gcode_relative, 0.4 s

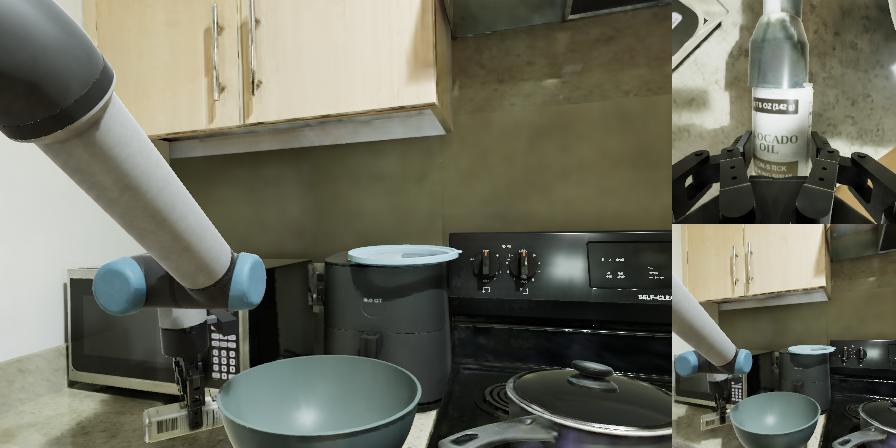R 606 233 56, 9 0 -100, -61 -79 -5, 48. Camera 11 -291 368, 92 39 0, 39 -92 -2

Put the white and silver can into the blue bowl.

G91 G1 X1.1 Y-0.4 Z22.0 A-0.4 B0.7 C-0.1 S8.3
